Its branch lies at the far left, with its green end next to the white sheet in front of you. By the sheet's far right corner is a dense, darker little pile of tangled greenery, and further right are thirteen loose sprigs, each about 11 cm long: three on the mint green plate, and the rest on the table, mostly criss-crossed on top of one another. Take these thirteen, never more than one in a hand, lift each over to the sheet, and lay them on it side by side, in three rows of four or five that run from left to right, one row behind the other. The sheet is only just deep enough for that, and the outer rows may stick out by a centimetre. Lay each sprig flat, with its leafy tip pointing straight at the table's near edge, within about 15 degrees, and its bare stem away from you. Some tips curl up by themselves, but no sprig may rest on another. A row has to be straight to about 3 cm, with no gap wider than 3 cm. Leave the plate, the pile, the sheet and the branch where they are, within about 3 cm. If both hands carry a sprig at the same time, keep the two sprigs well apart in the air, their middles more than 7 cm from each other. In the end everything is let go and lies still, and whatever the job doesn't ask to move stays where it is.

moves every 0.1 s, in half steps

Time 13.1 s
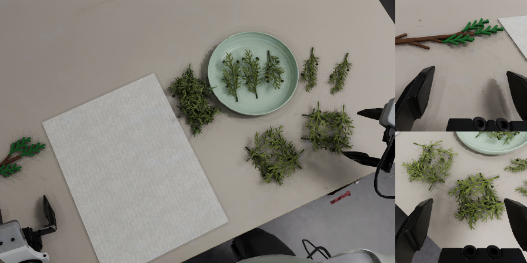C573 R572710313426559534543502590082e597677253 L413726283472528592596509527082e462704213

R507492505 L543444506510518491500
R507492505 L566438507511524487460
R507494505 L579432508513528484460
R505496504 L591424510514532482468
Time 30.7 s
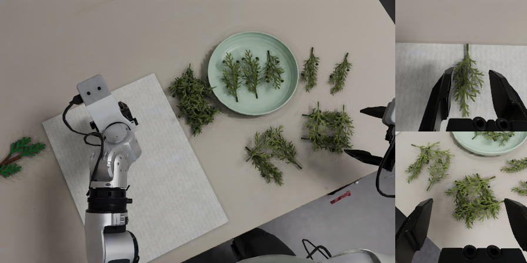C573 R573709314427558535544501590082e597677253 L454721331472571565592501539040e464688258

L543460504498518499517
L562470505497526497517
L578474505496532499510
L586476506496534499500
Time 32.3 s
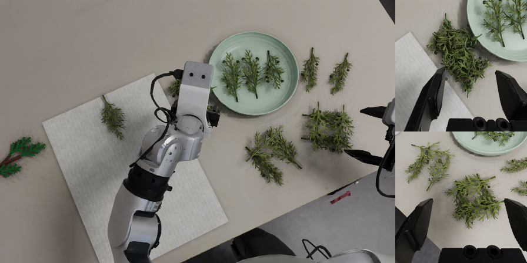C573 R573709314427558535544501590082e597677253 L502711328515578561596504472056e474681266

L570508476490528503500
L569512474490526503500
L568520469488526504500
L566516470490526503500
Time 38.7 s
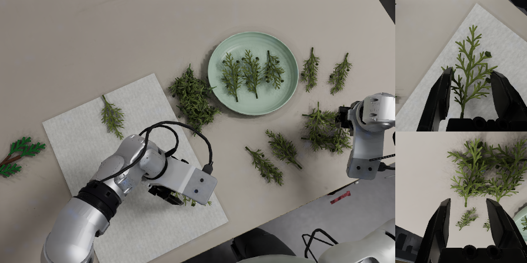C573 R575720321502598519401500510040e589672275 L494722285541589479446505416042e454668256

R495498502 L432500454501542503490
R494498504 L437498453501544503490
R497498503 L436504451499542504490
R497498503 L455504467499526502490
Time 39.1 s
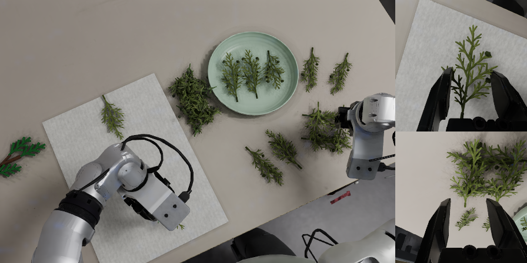C573 R575720321502598520400500510040e589672275 L483722276532589469426504433042e451668252

R497498503 L462504472499522502490
R497498503 L463506474499520502490e496486494
R497498503 L465506475499518502490e497482497
R497498503 L470504479497514501490
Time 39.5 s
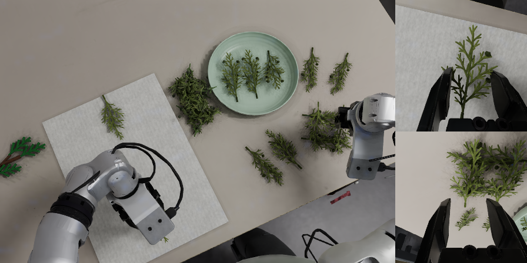C573 R575720321502598520400500510040e589672275 L477723272526590465417502444042e450666252

R497498503 L474506479496510499490
R497498503 L476504484498510499490
R497498503 L481502488499506502490
L482502491499506502490e501486503
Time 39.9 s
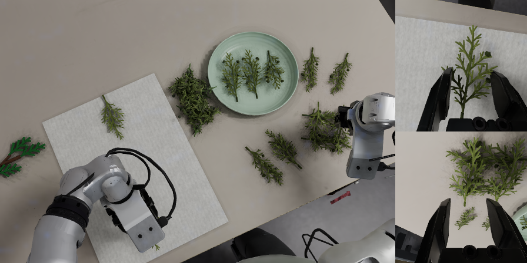C573 R574720321502598520400500510040e589672275 L475723269523590462413502450042e449666251

L483504489499504502490e501484503
L484504487497506501490
L487506490
L487502495500502500490
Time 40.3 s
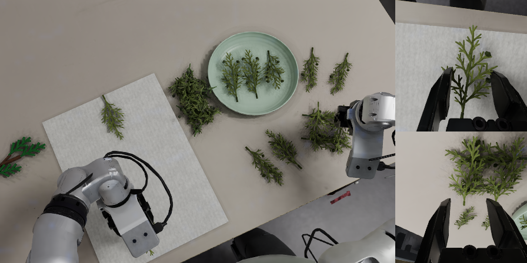C573 R574720321501598520400499510040e589672275 L472724267520590460411500455042e450664251

L488502497
L491502496
L494502500e501492503
Le503492503
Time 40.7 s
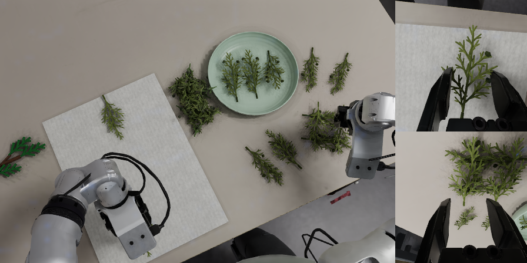C573 R574720321501598520400499509040e589672276 L471724267520590461410500456042e450664251

L496502500
hold
hold
hold
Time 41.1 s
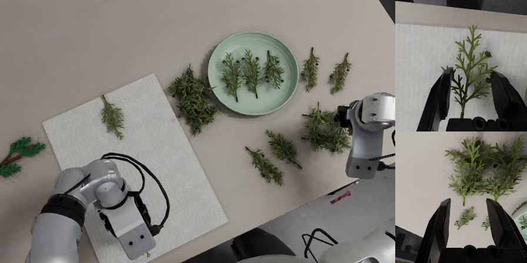C573 R574720321501598520400499509040e589672276 L471724267520590460410500456042e450663251

R500508500500500500505 L499506502
R502516501500502500505 L500514500500500500490
R504524501 L500520500
R508526501 L499522502
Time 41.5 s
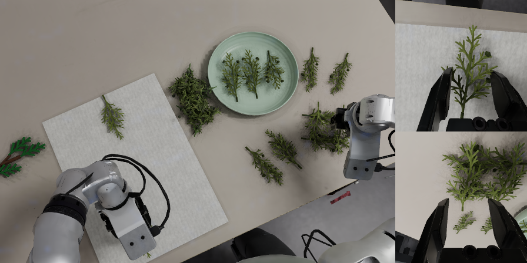C573 R574723321501598519400499509044e588673276 L471726266520589460410500456042e450664252

R506526500 L499522504
R506526500 L499520502
R506522502 L501514503
R506520502 L501510503
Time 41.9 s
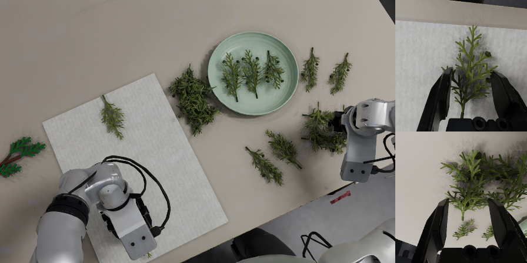C573 R574727321501598519400499509044e588676275 L471729266519590460410500456042e451667253

R506514502 L499506502500498500514
R506512500 L499504502500498500511
R506506500501502498460 L500490500500498500509
R506504500501502498460 L502476501
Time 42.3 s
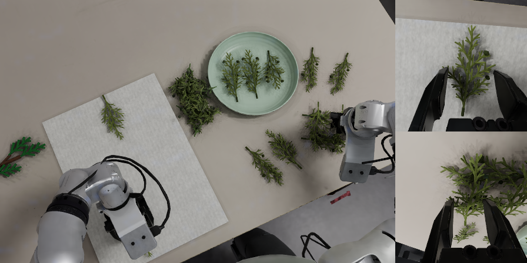C573 R574729321501598520400499510032e588677275 L471729267519590461410500456051e451666253

R504490501500502500469 L503462499
R504476501500502500469 L501456498
R503460499500500500469 L501458498499494497500
R501454498 L503462499500490496500
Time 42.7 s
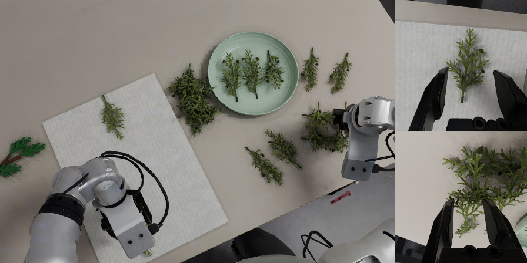C573 R574724321501598520401499511032e588675276 L471722267520590461411500455051e450661251

R489456496499496502490 L499478502500478496500
R478458496499492504490 L496490505500470494500e493484486
R455470489496484509490 L494496510503460493500e490488481
R437480486494478515490 L490498513505454493500
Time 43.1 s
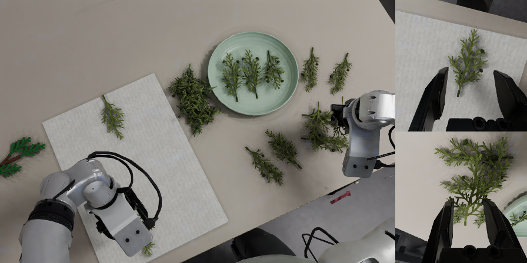C573 R569717321496598519400495505032e588671276 L470719268529590466420503440051e448659248

R425488479493476519490 L489500511503456493500
R419492476493476519490 L494500510503462493500
R423494476493478517490 L496500509503466493500
R423496478491480516490 L494500509502466494500
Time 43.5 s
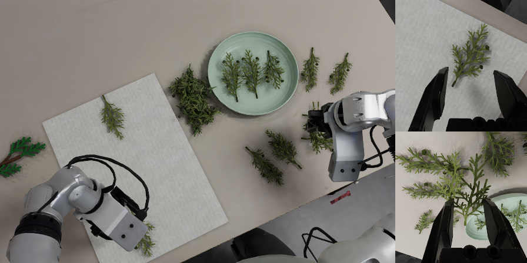C573 R556716317483598514402484491032e586672279 L468719270538589476435507424051e446658244

R422496475490482515490 L494500509500468494500
R420498473490484515490 L494500509501468492500
R421500471489486513490e483498517 L492500510501466492500
R420502468489486511490e479498520 L490500509501466492500
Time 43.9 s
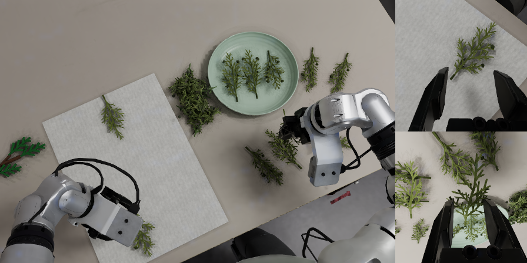C573 R542715313474596507405475482032e582674282 L467719271545588484450510414051e445658241

R422504469489488511490 L492500510501468492500
R424508463488488508490 L492500510501468492500
R423506465491490507490 L492498510501466492500
R426504469491490505490 L490498509501466492500
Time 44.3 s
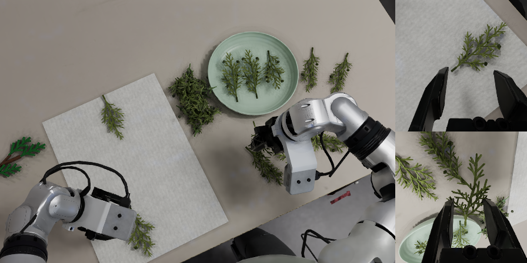C573 R528716307469595498408469477032e577675286 L465719273550586494467513406051e444658238

R427506467492492503490e465504523 L490498509501466492500
R427506467494492500490e460498525 L490500509501466492500
R429510461494492500490 L490500509501468492500
R428512459494492498490 L488500508501468492500
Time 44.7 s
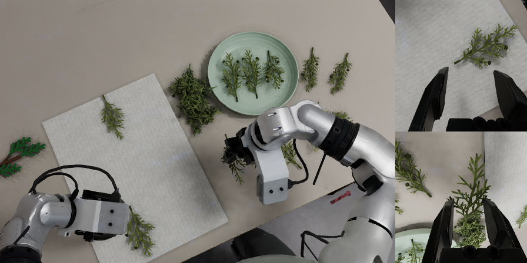C573 R515717301468594492409467473032e570676290 L463719274554584505485515402051e443658234

R430512459498492495490 L488498508501466492500
R432510464503492493490 L488498508499466491500
R434512461506490491490e439494519 L486498507499466491500
R435512459508490490490e435486517 L486498509500466489500
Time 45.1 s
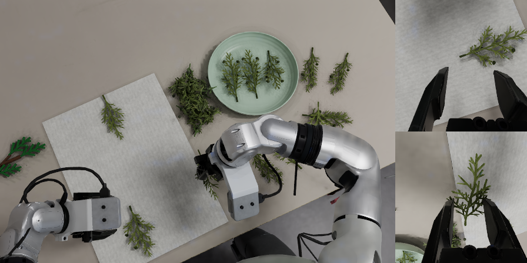C573 R502718294472596491410471467032e559678292 L461718275556582515504515401051e442658231

R443512460509492488490 L486498507502468490500
R443516454511492487490 L486498507502466490500
R443514454517492485490 L482498508499464491500
R453510462518494488490e429482500 L484498507499468491500
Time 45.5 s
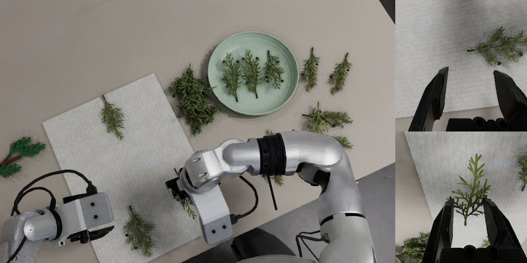C573 R492721285480598496411480459032e546678293 L458717277555579527524516404051e442658228

R456510463520494487490e429474495 L482498508500464489500e498506473
R461512463523494485490 L479496509501458487500
R461512452520494487490 L475490514503454488500
R469508468523498490490 L476484518504454489500
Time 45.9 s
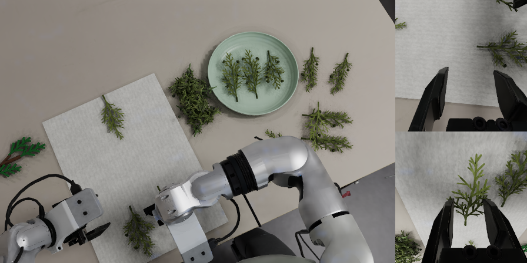C573 R485723277488599507412493453032e533674291 L455717278552575540547513413051e442658223

R476504480522498494490e449472482 L472490510501452487500
R479502483519498497490e457464485 L472492510501452486500
R487502489512500498490 L471492508500454485500
R493504486 L472492506500454485500
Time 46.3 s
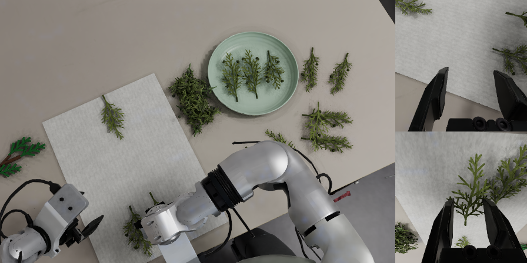C573 R482723274491598517412500452032e526670288 L450715280545571554569510428051e442657219

R496500494 L471492503499452487500
R495498496e488474497 L473492504499456487500
R494498498e488468497 L480496503499468491500
L482496502499474491500
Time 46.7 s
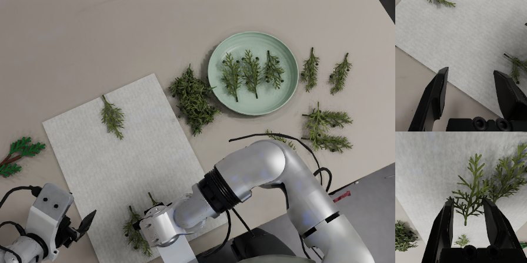C573 R482723274491598518412501452032e525667288 L446714281536569563584505446051e443656216

R500502496 L482496502499476493500
L480494501499474493500
R496498499 L480494501500474494500
R496498500e493480497 L481494499500474494500
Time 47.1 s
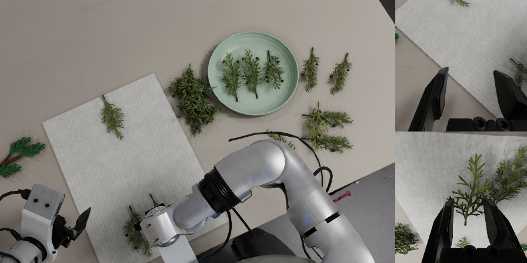C573 R482723274491598517412500452032e525666288 L443713281530568567591502458051e444656215

R496496500e491476496 L487496501500482494500
L491498501500486496500
L493498501499492497500
L496498500
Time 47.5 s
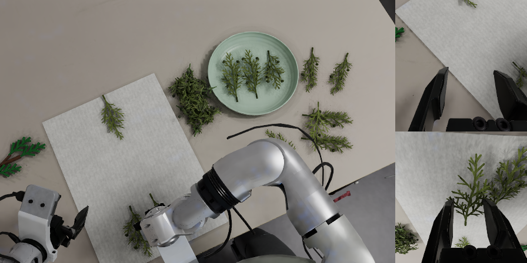C573 R482723274491598517412501452032e524664287 L442713281527568569594499465051e444655214

R496498499 L496498500
L496498499
L496498500
L496498500
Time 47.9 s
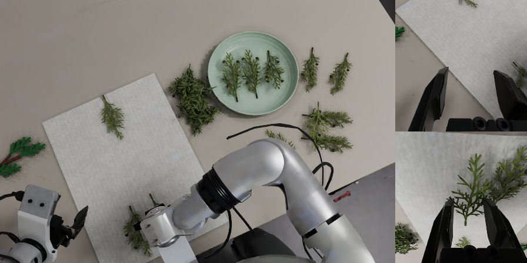C573 R482723274491598517412500452032e524663287 L442713281526568569594499465051e444655214

L496498500
L496498500
L496498500
hold
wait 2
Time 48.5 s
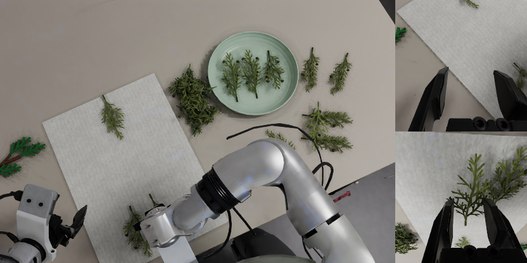C573 R482723274491598517412500452032e524664287 L442712281526567569594499466051e444655214

R499506502
R499514502
R501522503501502498490
R503528503
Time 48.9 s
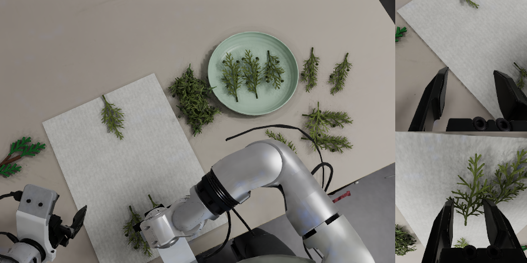C573 R481725273491598517413500452032e523664287 L442713281526567569594499466051e444655214

R503528503
R502528505
R503526503
R503524503
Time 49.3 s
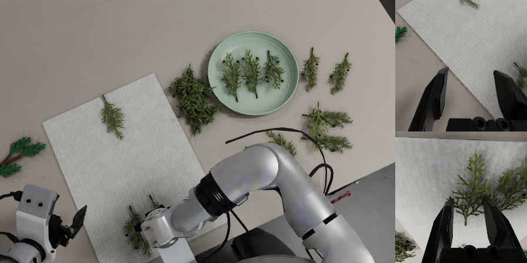C573 R481729274491598518412500452032e523667286 L442713281526567569594499466051e444655214

R504518501
R502514501
R503510499500502500514
R503506499498500499511
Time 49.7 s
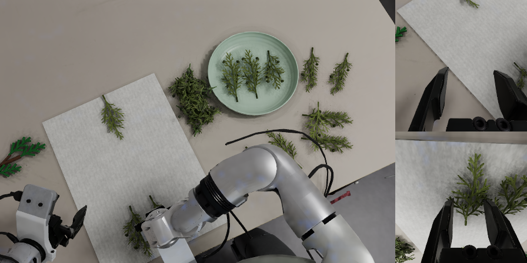C573 R481731274491598518412500453037e523668286 L442713281526567569594499466051e444655214

R504504500498500499509
R505504498
R504504500
R504504500
R504492500
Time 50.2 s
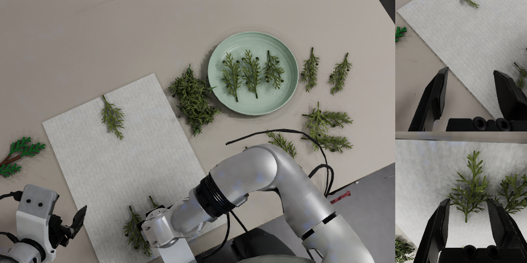C573 R481731274490598518412500453041e523667286 L442713281526567569594499466051e444655214

R504480500
R503464499
R501456496
R509456504497502497500
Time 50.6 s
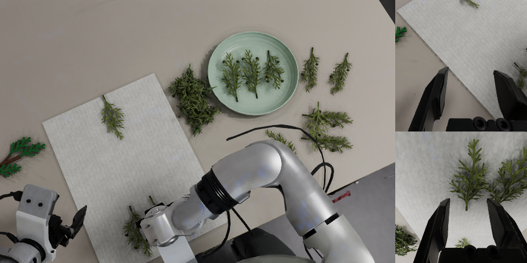C573 R481725275490598518412500452041e524664288 L442713281526567569594499466051e444655214

R515460510495504496500
R534472533493508495506
R549482545489510496506
R538494530491504496500e538480519
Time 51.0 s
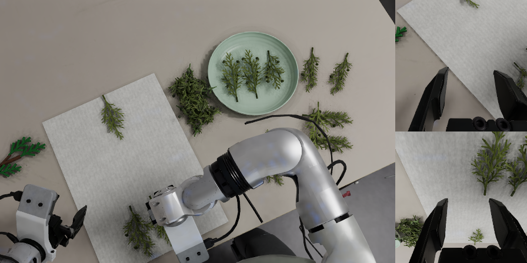C573 R487719282493598516409500458047e531660291 L442713281526567569594499466051e444655214

R539498526491504496500e539482516
R549500534491506494500
R557498546491510494500
R560500543491510496500
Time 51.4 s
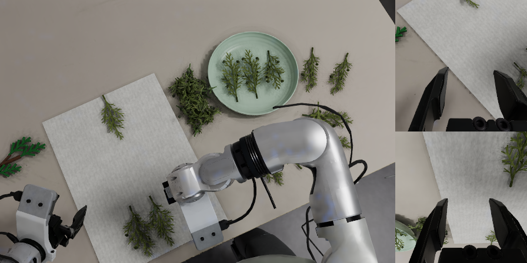C573 R495718289495599513407500462047e539658294 L442713281526567569594499466051e444655214

R562500544493510497500
R566502546493510497500
R565502541493508497500
R569502543494510498500
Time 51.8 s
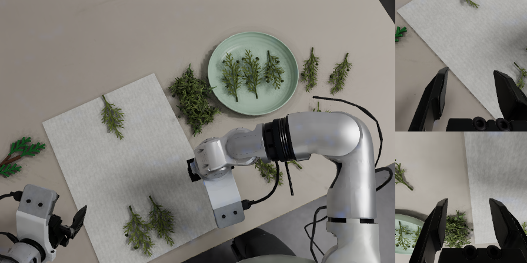C573 R504718297496599510405499468047e549656295 L442713281526567569594499466051e444655214

R569502543496510499500
R545504527496506499500
R546504525498506499500
R557504529498510499500
